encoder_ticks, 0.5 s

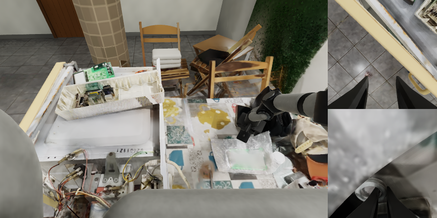R joints -51 26 -74 -31 -50 -33 -33, 518 -343 13, 7 -14 -99, 63 77 -7, 10. L joints -70 96 -52 -97 33 40 -72, 415 483 430, 27 -21 -94, -62 -78 0, 36. Torso joints 700. Base. Camera 66 58 649, 69 -1 -72, -1 -100 1
1462,2340,1200,1699,1478,1671,1673,10,1248,3143,1455,948,2428,2502,1223,36,700,0,0,2048

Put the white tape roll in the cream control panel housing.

1381,2427,1096,1551,1605,1695,1624,0,1248,3143,1455,948,2428,2502,1223,36,700,0,0,2048
